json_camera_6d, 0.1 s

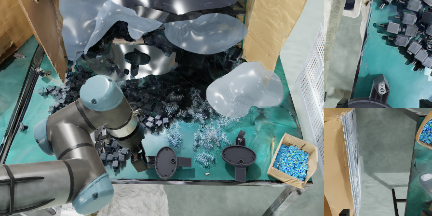R 575 -62 529, 8 11 99, -100 -2 8, 88. L -51 127 831, 24 52 82, -19 -81 56, 88. Camera 842, -5 -57 -82
{"right": {"position": [0.575, -0.062, 0.529], "rotation": [-0.026, 0.994, -0.109, -0.997, -0.018, 0.079], "gripper": 0.088}, "left": {"position": [-0.051, 0.127, 0.831], "rotation": [-0.952, 0.290, 0.094, -0.191, -0.806, 0.560], "gripper": 0.088}}

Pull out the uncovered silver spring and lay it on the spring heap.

{"right": {"position": [0.575, -0.062, 0.529], "rotation": [-0.026, 0.994, -0.109, -0.997, -0.018, 0.079], "gripper": 0.088}, "left": {"position": [-0.049, 0.138, 0.849], "rotation": [-0.975, 0.223, -0.009, -0.190, -0.807, 0.559], "gripper": 0.047}}
